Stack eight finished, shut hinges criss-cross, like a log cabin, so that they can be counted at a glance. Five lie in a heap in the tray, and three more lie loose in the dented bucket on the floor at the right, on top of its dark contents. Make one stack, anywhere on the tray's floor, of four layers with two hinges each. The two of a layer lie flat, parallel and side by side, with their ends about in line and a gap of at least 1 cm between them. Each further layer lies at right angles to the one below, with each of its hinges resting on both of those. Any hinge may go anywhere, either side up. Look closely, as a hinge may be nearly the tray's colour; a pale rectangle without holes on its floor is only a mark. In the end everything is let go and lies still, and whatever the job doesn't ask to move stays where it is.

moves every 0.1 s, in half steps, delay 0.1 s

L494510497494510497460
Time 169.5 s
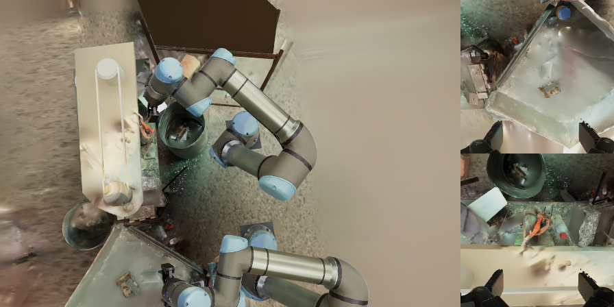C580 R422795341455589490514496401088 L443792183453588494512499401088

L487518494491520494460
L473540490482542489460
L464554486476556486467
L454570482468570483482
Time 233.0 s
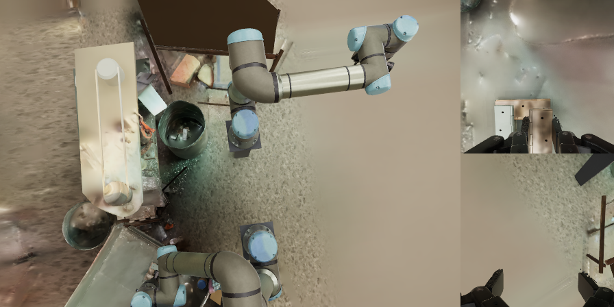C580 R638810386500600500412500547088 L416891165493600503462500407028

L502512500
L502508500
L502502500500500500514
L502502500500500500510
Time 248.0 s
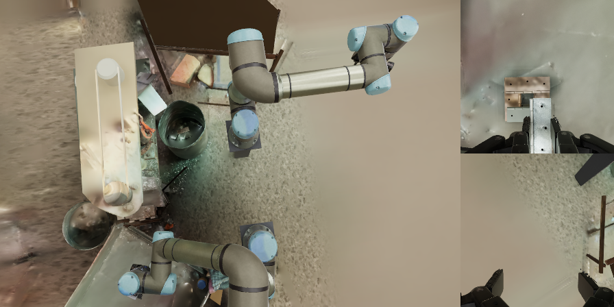C580 R638810386500600500412500547088 L412878178499600496407500538026

hold
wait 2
L493520491
L489538482
L487556480
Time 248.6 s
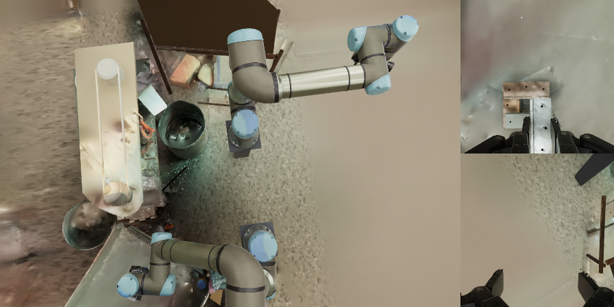C580 R638810386500600500412500547088 L411881176499600496407500538026

L490562484502500502490
L497548493
L500532498
L502512500
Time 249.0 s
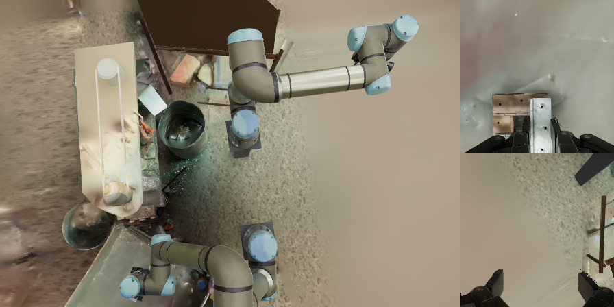C580 R638810386500600500412500547088 L410889174498600497407499538026

L502508500
L502504500500500498514
L502502500500500498511
L502502500500500498511
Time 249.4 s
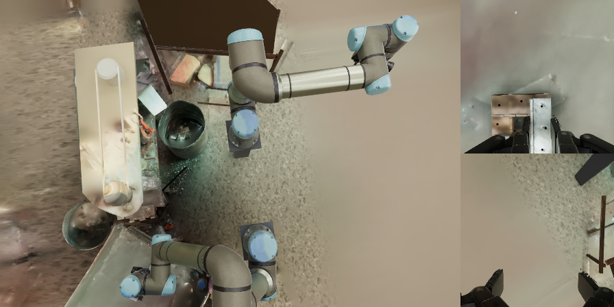C580 R638810386500600500412500547088 L410890174498600497407500538033

L500500500500500500505
hold
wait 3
L502482500
L500464500
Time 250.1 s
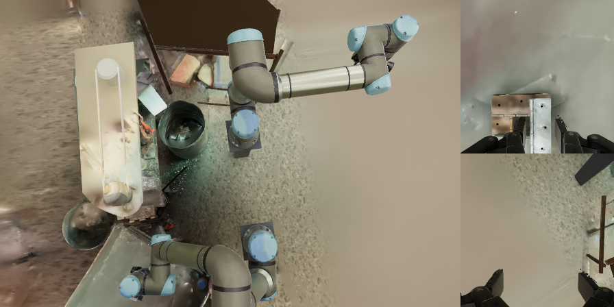C580 R638810386500600500412500547088 L410890174499600497407500538037

L506436515500496500500
L514424529500490502500
L534428564502474502500
L551442587502464502500
